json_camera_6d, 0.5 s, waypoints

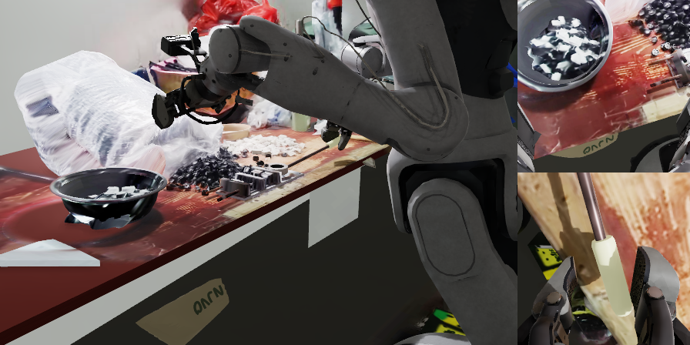R 213 -79 1656, -25 93 25, -52 -35 78, 49. L -142 -113 1153, -49 35 80, 80 -19 58, 121. Camera 463, 0 -96 -29
{"right": {"position": [0.213, -0.079, 1.656], "rotation": [-0.813, -0.066, -0.579, -0.524, -0.350, 0.776], "gripper": 0.049}, "left": {"position": [-0.142, -0.113, 1.153], "rotation": [-0.349, -0.919, 0.186, 0.796, -0.186, 0.576], "gripper": 0.121}}

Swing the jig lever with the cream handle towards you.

{"right": {"position": [0.255, -0.057, 1.589], "rotation": [-0.892, -0.062, -0.447, -0.419, -0.255, 0.871], "gripper": 0.050}, "left": {"position": [-0.142, -0.113, 1.153], "rotation": [-0.349, -0.919, 0.186, 0.796, -0.186, 0.576], "gripper": 0.121}}
